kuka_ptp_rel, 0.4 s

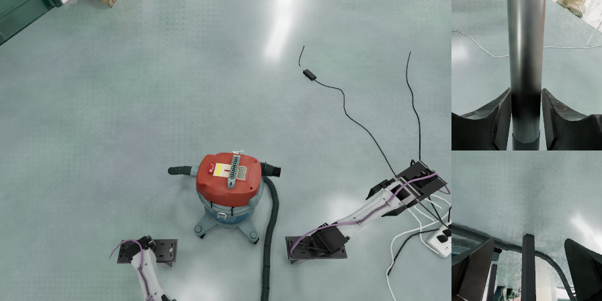R joints -62 150 107 -54 0 0, 189 -663 217, -6 12 -99, -88 -47 0, 86. L joints -145 150 125 24 0 -10, -607 -113 497, -81 -58 0, -58 80 17, 35. Camera -155 14 1260, 53 0 -85, -2 -100 -1

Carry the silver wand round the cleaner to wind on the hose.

R: PTP_REL {A1 0.03, A2 -0.02, A3 0.05, A4 -0.06, A5 0.00, A6 0.03}
R: GRIP(86.8)
L: PTP_REL {A1 -0.04, A2 0.00, A3 -0.06, A4 0.05, A5 -0.06, A6 0.04}
L: GRIP(0.0)
